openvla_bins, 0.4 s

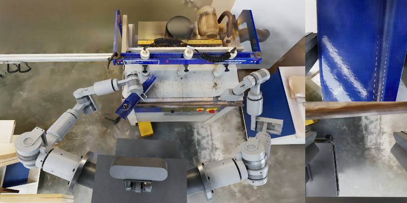R 445 10 1209, -3 30 95, 100 6 1, 74. L -107 -45 1313, 0 29 96, 79 59 -18, 74. Camera 1279, 2 -31 -95

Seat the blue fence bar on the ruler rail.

128 128 128 128 128 128 255 144 133 128 128 119 103 114
